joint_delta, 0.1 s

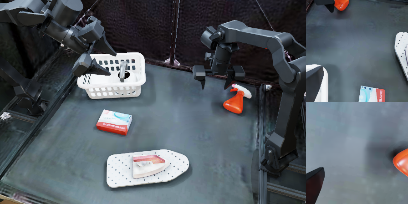R joints -36 108 87 -72 -3 27, 241 -226 97, -8 -1 -100, 27 -96 -1, 85. L joints 0 70 76 -47 -1 0, 63 116 295, 14 -74 -66, -98 -19 0, 86. Camera -405 -153 745, 61 17 -78, 27 -96 0

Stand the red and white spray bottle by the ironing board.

R386473439530495561501
